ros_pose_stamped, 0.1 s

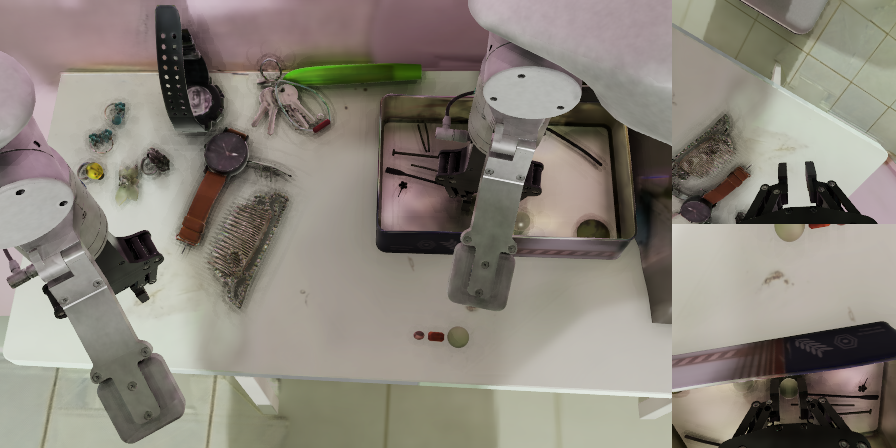R 440 -105 19, 0 1 -100, 14 99 1, 16. L 330 197 73, 0 0 -100, -54 84 0, 17. Camera 138 -6 708, 37 4 -93, 2 -100 -4
right_pose: {position: {x: 0.4403, y: -0.1054, z: 0.0189}, orientation: {x: 0.073, y: 0.997, z: 0.005, w: 0.002}}
right_gripper: {position: 0.0162}
left_pose: {position: {x: 0.3296, y: 0.1968, z: 0.0727}, orientation: {x: 0.279, y: -0.960, z: 0.001, w: 0.001}}
left_gripper: {position: 0.0170}

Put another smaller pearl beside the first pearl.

right_pose: {position: {x: 0.4398, y: -0.1055, z: 0.0435}, orientation: {x: 0.076, y: 0.997, z: 0.005, w: 0.002}}
right_gripper: {position: 0.0000}
left_gripper: {position: 0.0169}
